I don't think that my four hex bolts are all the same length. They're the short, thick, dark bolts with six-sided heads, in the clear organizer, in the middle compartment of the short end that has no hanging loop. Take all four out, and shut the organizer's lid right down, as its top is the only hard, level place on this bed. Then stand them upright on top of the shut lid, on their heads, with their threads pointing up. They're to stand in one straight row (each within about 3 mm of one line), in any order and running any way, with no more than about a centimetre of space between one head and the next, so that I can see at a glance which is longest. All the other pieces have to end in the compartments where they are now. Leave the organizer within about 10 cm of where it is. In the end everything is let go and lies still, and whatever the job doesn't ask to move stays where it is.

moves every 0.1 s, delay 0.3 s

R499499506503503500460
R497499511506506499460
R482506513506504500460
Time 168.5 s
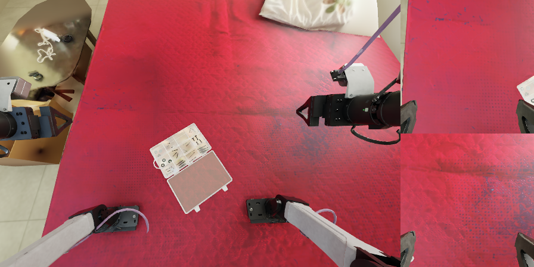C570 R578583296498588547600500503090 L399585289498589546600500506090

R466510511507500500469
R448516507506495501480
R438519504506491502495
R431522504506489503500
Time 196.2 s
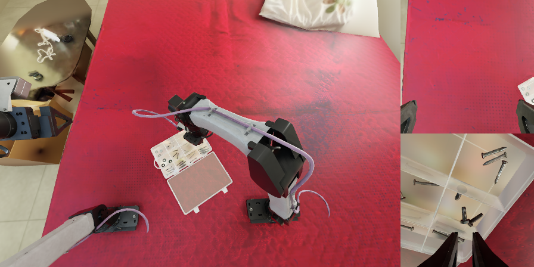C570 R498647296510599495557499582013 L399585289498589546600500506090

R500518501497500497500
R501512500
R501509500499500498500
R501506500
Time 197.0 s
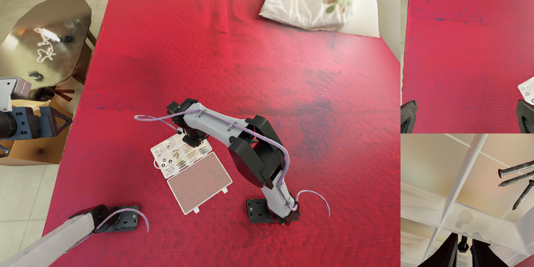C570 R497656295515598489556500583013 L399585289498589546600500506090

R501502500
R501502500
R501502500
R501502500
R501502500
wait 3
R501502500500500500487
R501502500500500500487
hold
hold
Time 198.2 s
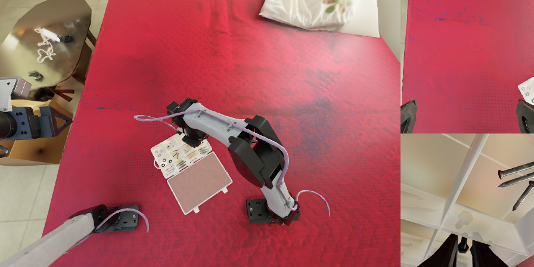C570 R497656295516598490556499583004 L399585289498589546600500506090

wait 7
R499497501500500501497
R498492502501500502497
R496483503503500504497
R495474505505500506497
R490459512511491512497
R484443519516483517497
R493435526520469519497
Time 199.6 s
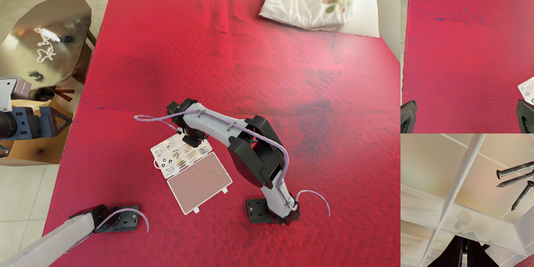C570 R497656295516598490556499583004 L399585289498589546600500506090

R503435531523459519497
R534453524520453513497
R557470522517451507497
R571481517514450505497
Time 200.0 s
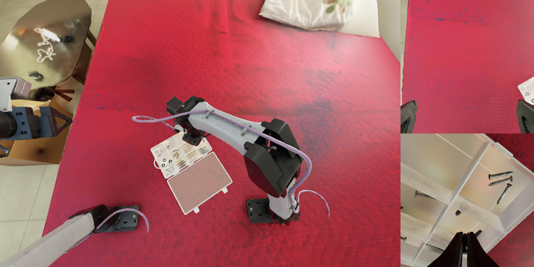C570 R496645298502600504537495593004 L399585289498589546600500506090

R571483515513448506497
R571483512512455508497
R571484510512463508497
R566492510507481506497
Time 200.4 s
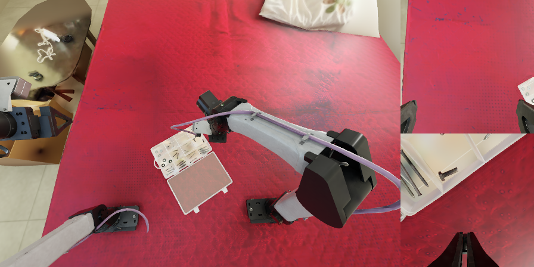C570 R526644300495599509493490599004 L399585289498589546600500506090

R559500511503494504497
R534513510497498503497
R514524506492498502497
R498526503490496502497
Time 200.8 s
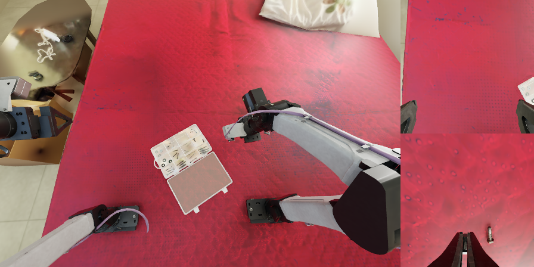C570 R551646302490599511483488598004 L399585289498589546600500506090

R494517504493496502497
R494502511498497503497
R494499512500498503497
R494499511501498503497
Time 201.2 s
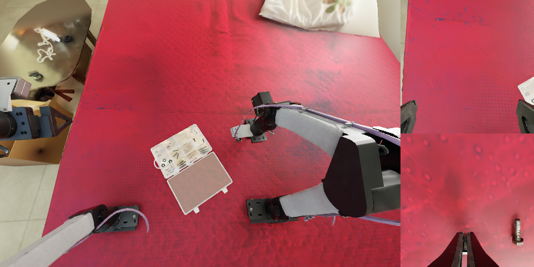C570 R554656300491600497482501598004 L399585289498589546600500506090

R494499511502498503497
R494498511503498503514
R494497511503498503510
R495497511504498503507
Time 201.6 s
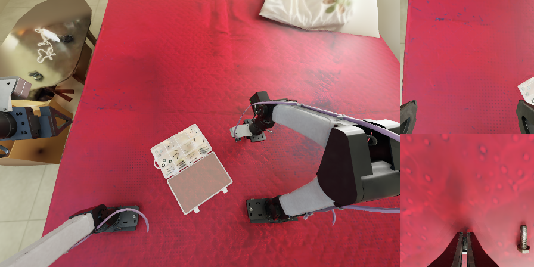C570 R554657300491599494482504598004 L399585289498589546600500506090

R495496510504498503500
R495496510504498503500
R495496509503499503500
R496496508503499502500
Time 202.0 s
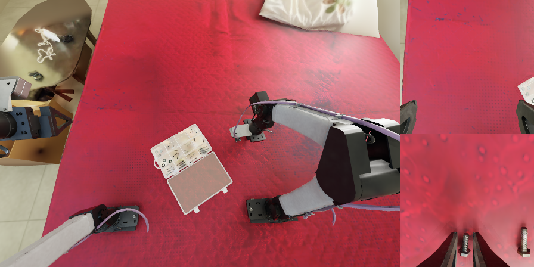C570 R553657300491599494482504598014 L399585289498589546600500506090

R496496508503499502500
R497496506
R498497504
R499497501
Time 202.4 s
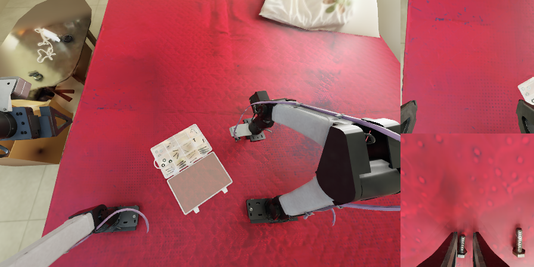C570 R553657302490599496481502598014 L399585289498589546600500506090

R500497500
R500497499
R500497498
R501498497
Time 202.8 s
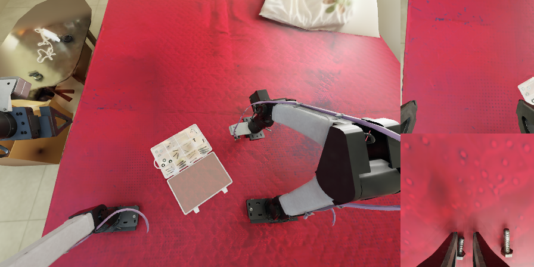C570 R552657304489599499480499598014 L399585289498589546600500506090

R501498497
R501498497
R500498498
hold
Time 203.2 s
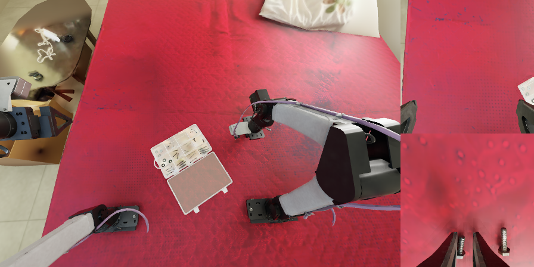C570 R552657304489599499480499598014 L399585289498589546600500506090

hold
hold
hold
R500492501503501501500
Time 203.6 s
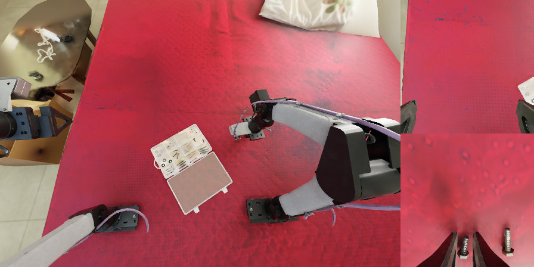C570 R552657303489599497480500598014 L399585289498589546600500506090

R500486501505501501500
R501469498508514502500
R502456493509527503500
R486456489506541506500
R470462490501549510500
R448481493495551514500
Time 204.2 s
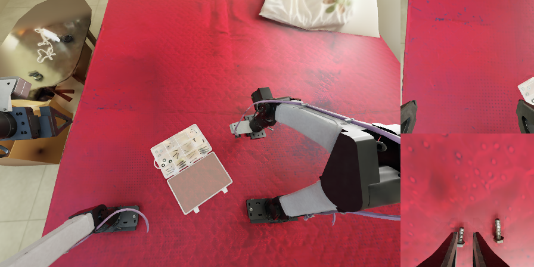C570 R552646304487599509493490599014 L399585289498589546600500506090

R435492499491552517500
R428492508493554520500
R425493515494556522500
R427494517496556523500
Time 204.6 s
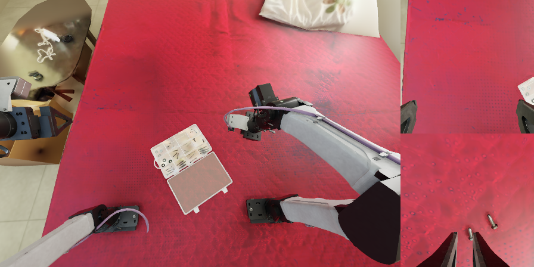C570 R538638301483598513530493595014 L399585289498589546600500506090

R428493518498556524500
R432494512500549522500
R436496506502542519500
R447504497502526512500
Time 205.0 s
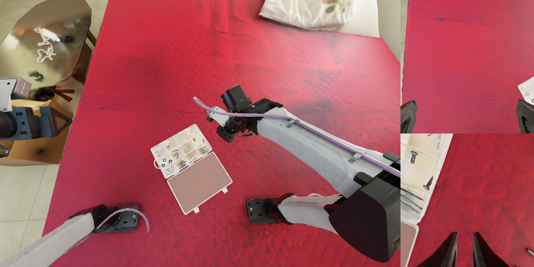C570 R513637301472594518574509567014 L399585289498589546600500506090

R456512490501514506500
R473522496499508501500
R485529504498506498500
R493524512500506498500
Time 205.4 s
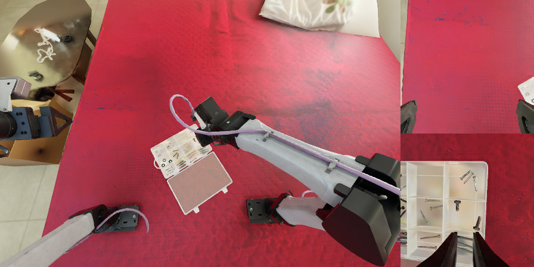C570 R496639295468592522584517551014 L399585289498589546600500506090

R495516514502505499500
R494505515504504501500
R494500516505503502500
R494499515505503502500
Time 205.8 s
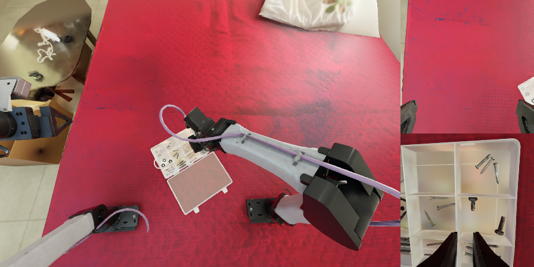C570 R495647293473595517586516549014 L399585289498589546600500506090

R495501513505503502500
R496501513505503502500
R496502513504503502500
R497502511504503501500
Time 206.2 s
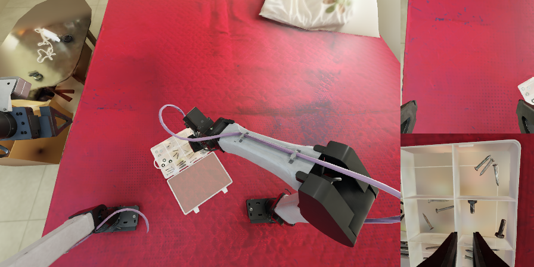C570 R494646293472595517586516548014 L399585289498589546600500506090

R498501507502502501500
R499499505
R500498503
hold
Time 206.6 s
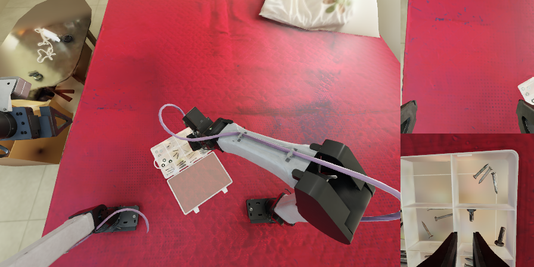C570 R493647296472594521587515547014 L399585289498589546600500506090

hold
hold
hold
R507503496498499494500
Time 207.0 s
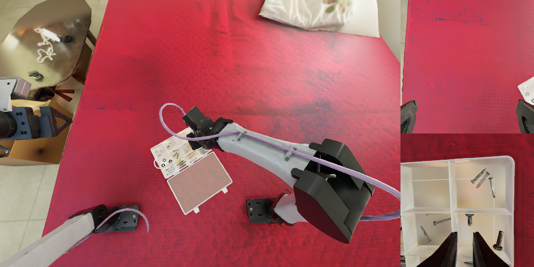C570 R493647296472593522587516547014 L399585289498589546600500506090

R514507492497498488500
R508508495497497489500
R500509498498497491500
R497515499497496493500
R497520497496496493500
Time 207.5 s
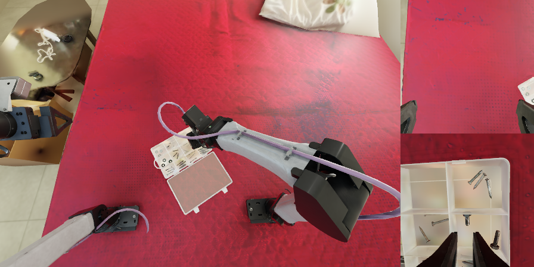C570 R494647297476595521588512546014 L399585289498589546600500506090

R501523493495496493500
R503522491495497493500
R504517490496497494500
R502513491497497495500
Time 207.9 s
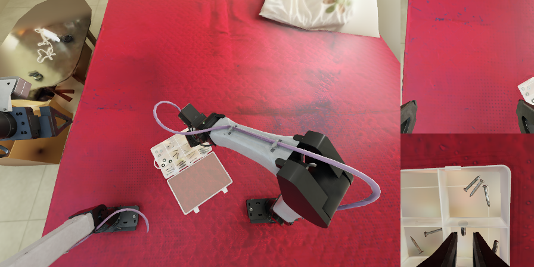C570 R493652299480596519588509546014 L399585289498589546600500506090

R501508492498497496500
R502507492498497497500
R502508491498497497500
R502507491498497497500
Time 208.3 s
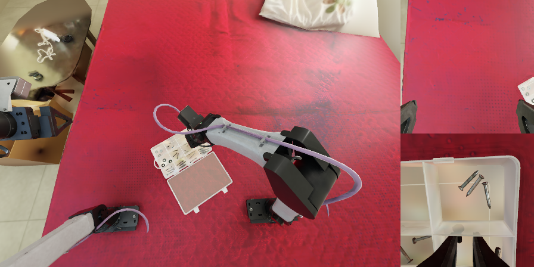C570 R493655299483597517588508546014 L399585289498589546600500506090

R502508491498497497500
R502508491498497497500
R502507491497497497500
R503507492497498498500
R503507492497498498500
R503507493497499498500
